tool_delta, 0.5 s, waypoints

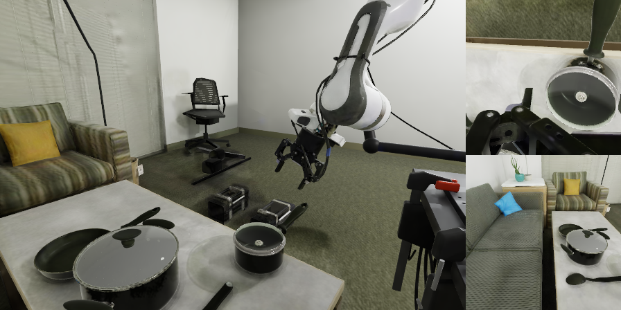R 166 292 717, -36 92 14, 65 36 -67, 85. Camera 516, 0 29 96, 100 0 0

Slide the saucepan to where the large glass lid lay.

R505509500498502500499
